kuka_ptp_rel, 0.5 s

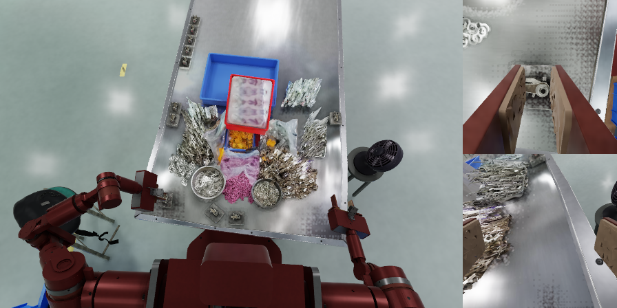R joints 60 -77 -73 -116 38 24 0, 330 -424 81, 91 -2 -41, -16 -93 -32, 74. L joints 43 44 -32 -119 -73 80 26, 312 304 91, 3 -40 -92, -100 -4 -2, 15. Camera 79 4 1167, 37 3 -93, 5 -100 -1

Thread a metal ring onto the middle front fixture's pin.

L: PTP_REL {A1 -2.34, A2 8.58, A3 4.94, A4 4.61, A5 4.79, A6 -1.36, A7 -10.73}
L: GRIP(15.1)
